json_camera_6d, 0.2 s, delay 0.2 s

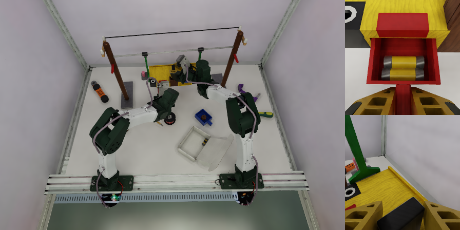R 4 -240 989, -82 -41 40, 54 -79 29, 37. L -46 -107 1027, -7 -47 88, 100 -8 3, 13. Camera 950, -1 -50 -87
{"right": {"position": [0.004, -0.240, 0.989], "rotation": [-0.196, -0.458, -0.867, 0.541, -0.788, 0.294], "gripper": 0.037}, "left": {"position": [-0.046, -0.107, 1.027], "rotation": [-0.059, -0.876, -0.478, 0.996, -0.084, 0.031], "gripper": 0.013}}

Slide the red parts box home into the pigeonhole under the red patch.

{"right": {"position": [0.005, -0.240, 0.991], "rotation": [-0.193, -0.435, -0.880, 0.532, -0.800, 0.279], "gripper": 0.000}, "left": {"position": [-0.049, -0.111, 1.030], "rotation": [-0.063, -0.874, -0.482, 0.996, -0.089, 0.032], "gripper": 0.000}}
